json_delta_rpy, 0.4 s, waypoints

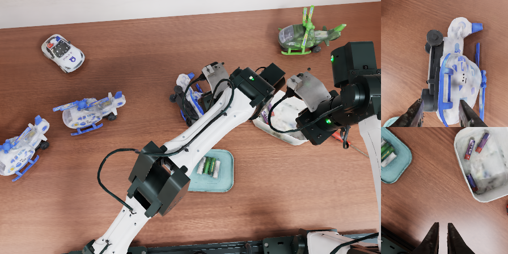R 264 -224 253, 16 17 -97, 56 -83 -5, 6. L 383 -27 150, 46 42 -78, 47 -86 -19, 28. Camera 54 33 900, 32 -2 -95, -6 -100 0

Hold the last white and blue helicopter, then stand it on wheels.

{"right": {"grip": 0.06}, "left": {"position": {"x": -6.1, "y": 0.3, "z": -22.0}, "rotation": {"roll": 1.5, "pitch": 3.4, "yaw": -2.0}, "grip": 0.30}}
